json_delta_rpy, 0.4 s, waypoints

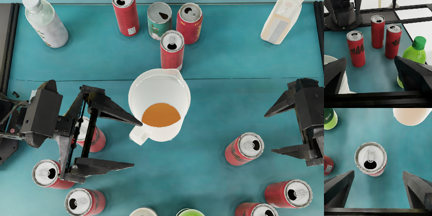R -34 -204 193, -7 62 -78, 99 12 1, 64. L -72 61 283, -16 -96 -23, -99 16 1, 64. Camera -165 6 807, 28 1 -96, 0 -100 -1

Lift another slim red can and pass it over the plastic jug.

{"right": {"position": {"x": -10.1, "y": -6.2, "z": -16.8}, "rotation": {"roll": -3.7, "pitch": -0.2, "yaw": 2.0}, "grip": 1.00}, "left": {"position": {"x": -1.7, "y": -2.6, "z": -11.1}, "rotation": {"roll": -1.6, "pitch": 0.5, "yaw": -0.5}, "grip": 1.00}}
